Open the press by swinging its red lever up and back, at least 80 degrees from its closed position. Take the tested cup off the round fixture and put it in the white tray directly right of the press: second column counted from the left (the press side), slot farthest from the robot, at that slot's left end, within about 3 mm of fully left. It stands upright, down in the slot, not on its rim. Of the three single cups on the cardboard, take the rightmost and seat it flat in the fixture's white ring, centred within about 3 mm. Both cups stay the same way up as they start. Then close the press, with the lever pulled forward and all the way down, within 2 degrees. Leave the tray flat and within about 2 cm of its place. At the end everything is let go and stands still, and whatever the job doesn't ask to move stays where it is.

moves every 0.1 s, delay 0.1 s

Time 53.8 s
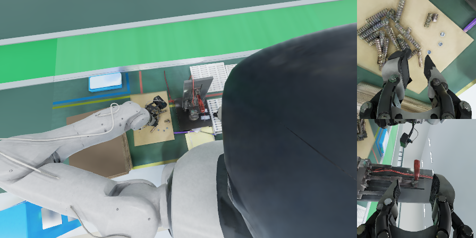C575 R541655296401494515503401483051e642651219 L467695298519596518570500428019e408587244

R479496505500501500481
R476493506500501501480
R478493505500500501490
R481494504501500501494
R483495503
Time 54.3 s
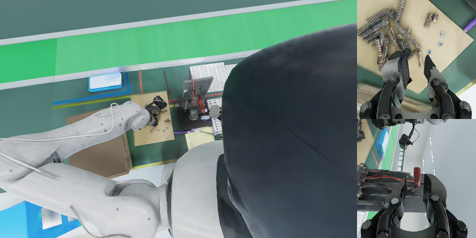C575 R532654299401495516503401484026e639655223 L467695298519596518570500428019e408587244

R484497503e497505511
R485498503e498504512
R491498501498500499486
R497497501497500499486
R499490500491500499491
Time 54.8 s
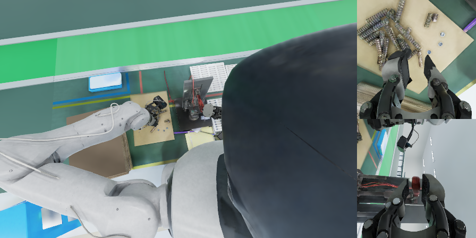C575 R525653300401495516502401485017e637658227 L467695298519596518570500428019e408587244

R500484501485501498500
R500480503484501498500
R500479504484502498500
R499480506484503498500
R499480507484503498500e497503511
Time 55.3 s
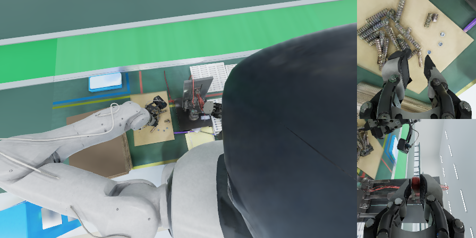C575 R525647301402506518497402518014e637658230 L467695298519596518570500428019e408587244

R499480508484504497500e494506514
R499481509484504496500
R499481510484505496500
R499481512485506496500e479513522
R499481514486506496500e499498535
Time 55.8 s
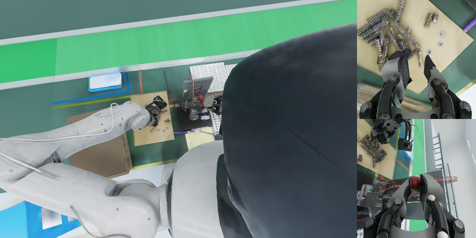C575 R525641304404519521493412547014e632662237 L467695298519596518570500428019e408587244

R499484513486505495500
R499487512486505492500
R499487513486505492500e509480550
R498488515486505492500e516467555
R499490515487505490500
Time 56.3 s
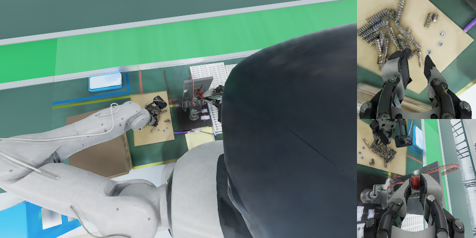C575 R524635310409535521491432572013e633657257 L467695298519596518570500428019e408587244

R500492515487505489500
R499492517487505489500
R499492518487505489500e494467543
R499493518487505489500e491466539
R499494518488505488500
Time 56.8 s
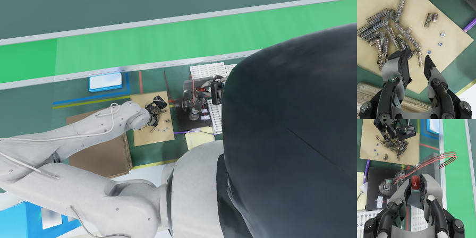C575 R523632316419556515487457589014e633641280 L467695298519596518570500428019e408587244

R499495518488504488500
R498495517487503488500e485464531
R498496517487503487500e486460528
R498497515490503488500
R498497514491502489500
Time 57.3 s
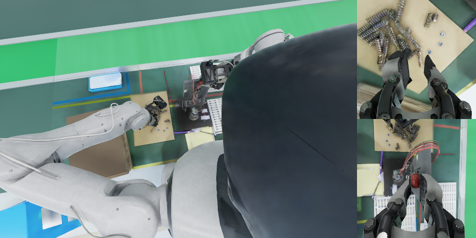C575 R523631323434575503486483597013e627625295 L467695298519596518570500428019e408587244

R498498510492501491500e488472514
R498498509493501493500e494468511
R499499508494500494500
R499499509495500493500
R499499506497500496500e496480505
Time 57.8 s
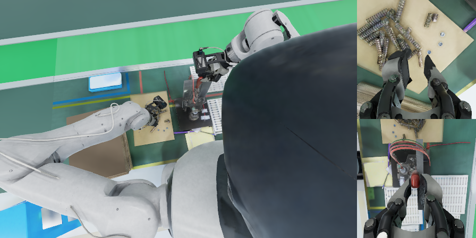C575 R523632327447584491485501599013e621613301 L467695298519596518570500428019e408587244

R499498503
R500497501501500500519
R501496501501500500519
R511482503500500500513
R520467504e516467494
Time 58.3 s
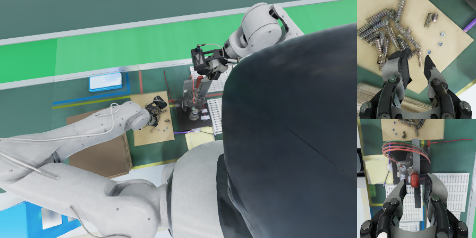C575 R524629327448585490484502599031e621607301 L467695298519596518570500428019e408587244

R516474506e513473495
R507490505
hold
hold
hold
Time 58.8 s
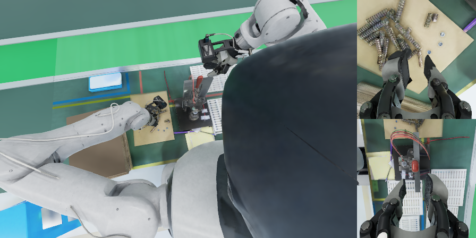C575 R528623329448585491485501599031e628601298 L467695298519596518570500428019e408588244

hold
R511501496500502505500 L503503498500503500500
R523502491500504511500 L507505497501506499500
R534507489499506514500 L510507494501508499500
R537510488499507514500e556511454 L511509492501508499500
R527509492499505509500e539503465 L509507493500506499500
R523517491499506509500 L509507493500507498500
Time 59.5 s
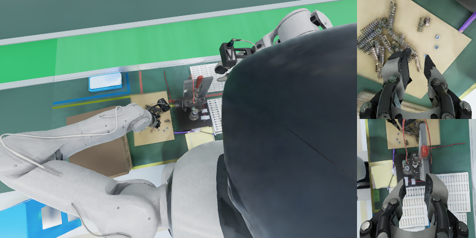C575 R540624324430572496493499600031e644606285 L472698296523596518561500421019e409588246

R519524488500507513500 L512508493501509498500
R517521490499505508500 L507507494500506499500
R510524490499505506500 L506506495500505499500
R504529489501506510500 L506506496500505499500
R506534487499506509500 L506507495500505499500
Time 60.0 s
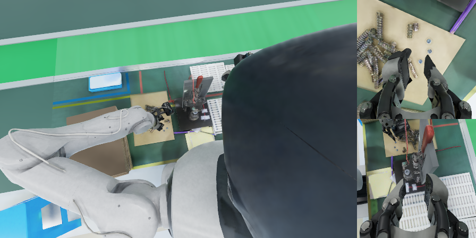C575 R544632320419558504502496600031e656608270 L476700294527595517552500415019e410589248

R505536487498506508500 L506506496500505499500
R502537487499506509500 L506506495500505499500
R502539485498506509500 L505506496501505500500
R502539485498507508500 L504507496500504500500
R501539485499508508500 L505508496500503499500
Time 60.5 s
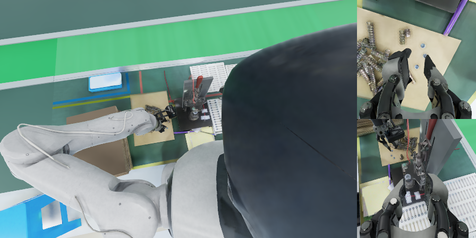C575 R545650316410541516516496599031e661609257 L480703292530594515544500410019e411591251

R500538485499507508500 L504508497500503499500e500508502
R498538485498508507500 L502509496
R496538486498510506500 L502509498
R494535484499509505500 L501509499500501500500
R491534484499511504500 L501510499
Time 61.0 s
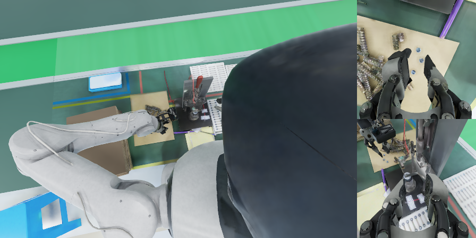C575 R544667311410529532533497595031e661612255 L481707291532594514541500409019e412594253

R489535486499513503500 L500511499
R489527485498509502500 L500509498
R487527486498509502500 L499505499
R487527491499512502500 L499502500
R487526488498509502500e489533501
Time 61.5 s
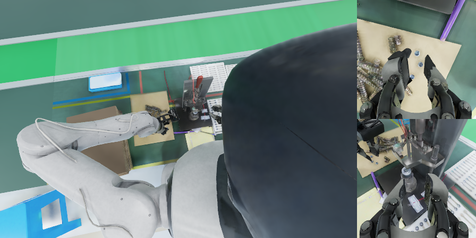C575 R541679308417526550551498586031e658621258 L482710291532594514540500408019e412595254

R486519493498507501500e489530499
R488516499498507500500
R487511500499505501500
R490508500500504501500
R492507500500503500500
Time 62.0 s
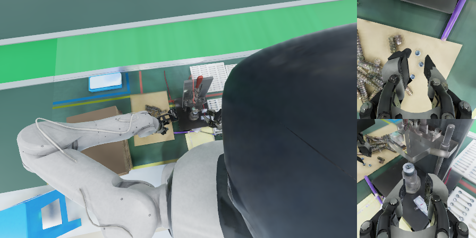C575 R535687307424526560562500579031e653633260 L482710291532594514540500409019e412595254

R493506499500502500500
R494506500499502500500
R495506499499502500500
R495505500
R495505500500502500500
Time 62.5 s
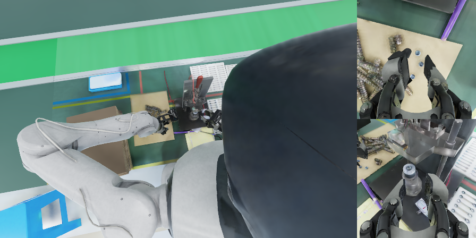C575 R532690308426526563565500576031e650638261 L482710291532594514540500409019e412595254

R497505500
R497503498
R499502499
hold
hold
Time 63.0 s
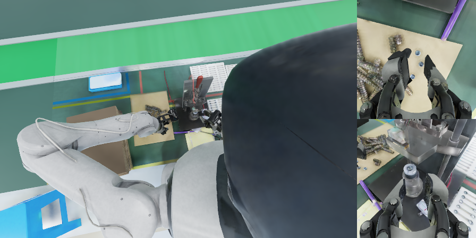C575 R531691308427526564566499575031e648640261 L482710291532594514540500409019e413596254

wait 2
R494501503 L500506500
R489500506 L500511500
R490498507 L500509499
R492497508 L500508499
R493498508 L500507501
R495498507 L500506500
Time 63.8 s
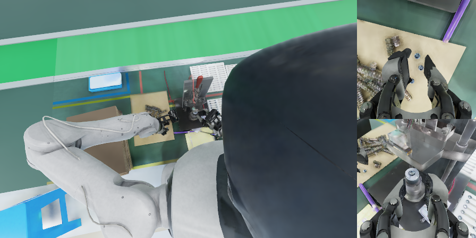C575 R527692310427526564566500575031e646642263 L482715291532594514540500409019e414598256

R495498506 L500504500
R495499506 L500504500
R495498506 L499504501
R496498505 L500504501
R496500505 L500503500
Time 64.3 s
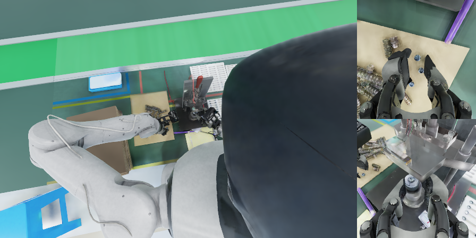C575 R525691312427526564566500575031e644644264 L482717291532594514541500409019e414599257

R496501505 L500503500
R498502505 L500503501
R500501505500501500495 L500502501500500500495
R501500504500501500495 L499501500500500500495
R501500504500501500490 L499501499500500501492
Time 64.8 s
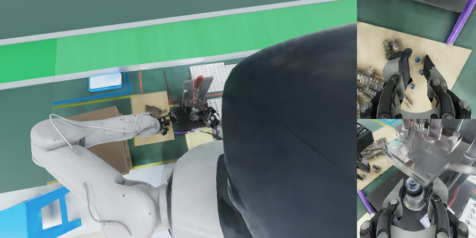C575 R523692312427526563565500576030e643645265 L482717291532594514540500409016e415599257

R502499505501501500490 L499501498500500501493
R503499505501501499490 L500501497499500500494
R504499506501502499490 L500501498499500500495
R504499506501502499495 L499501499500500500495
R504499506501502500495 L499501499500500500495
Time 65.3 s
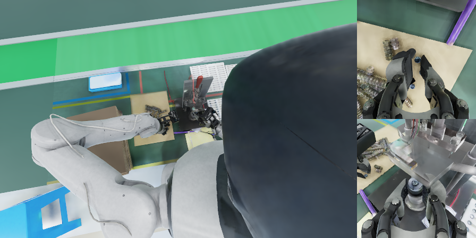C575 R523692312427526563565501576024e643645265 L482718291532594514540500409007e415599257

R504499506501502500495 L499501499500500500505
R504499506501501499505
R504499506
R504499506
R504499506
